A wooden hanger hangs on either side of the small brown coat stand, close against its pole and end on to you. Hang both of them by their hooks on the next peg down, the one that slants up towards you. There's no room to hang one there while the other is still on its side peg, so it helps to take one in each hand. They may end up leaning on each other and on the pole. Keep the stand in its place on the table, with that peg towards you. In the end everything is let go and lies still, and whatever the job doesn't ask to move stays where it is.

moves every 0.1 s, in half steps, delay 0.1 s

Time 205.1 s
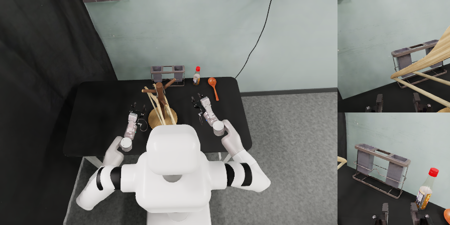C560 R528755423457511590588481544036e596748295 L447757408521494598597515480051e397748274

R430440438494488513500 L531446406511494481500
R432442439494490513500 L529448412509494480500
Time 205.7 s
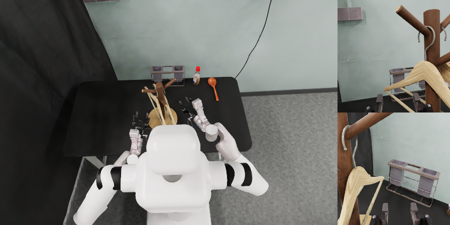C560 R507740405449513585585494552036e592751291 L454743386512482598599501488051e400744258

R419486442498502504500 L504494491
R434500453
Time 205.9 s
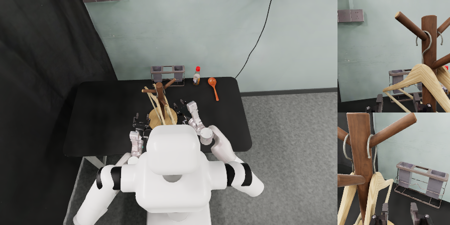C560 R498738398450512586586495551036e587755290 L454742385512481597599500488051e400743257

R447500462499502502500
R476502482
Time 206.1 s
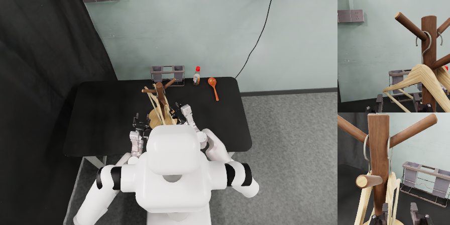C560 R494738395451512586586495550036e584756290 L454742385512481597599500488051e400743256

R486500491
hold
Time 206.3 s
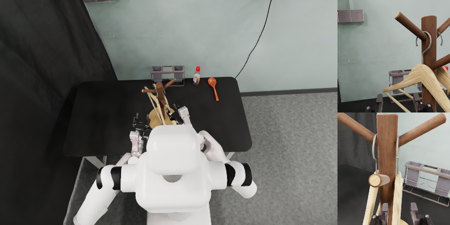C560 R493738395451513586586495550036e583757290 L455742385512481597599500488051e400744256

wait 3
R492508507495500497500
R484516515490498493500
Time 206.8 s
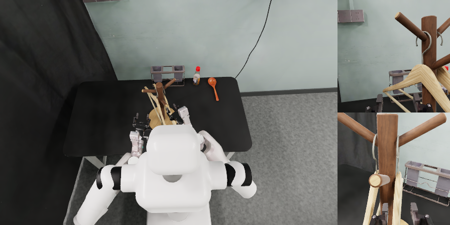C560 R492740395451516586586495550036e581757291 L455742385512481597599500488051e400744256

R483520523488498492500
R483522527486500491500
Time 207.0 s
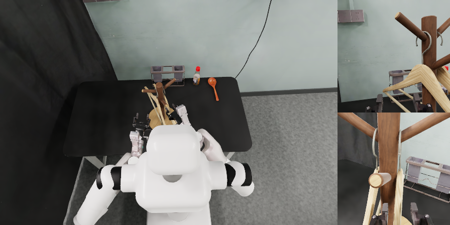C560 R491741397451520585586495551036e579758294 L455742385512481597599500488051e400744256

R487522527487500494500
R490516526491500496500
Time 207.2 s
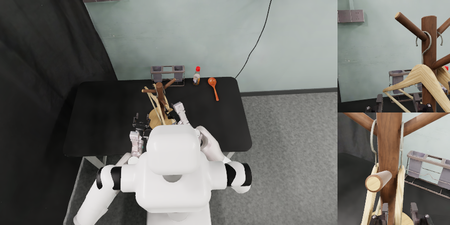C560 R489744399451525584586495551036e577759297 L455742385512481597599500488051e400744256

R499510520495502496463
R506500512499502497463
